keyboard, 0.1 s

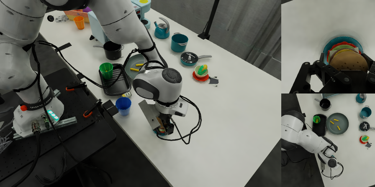R 104 775 412, -1 100 -2, -42 2 91, 88. Camera 791, 0 78 62, 100 0 0

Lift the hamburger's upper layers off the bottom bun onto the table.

-
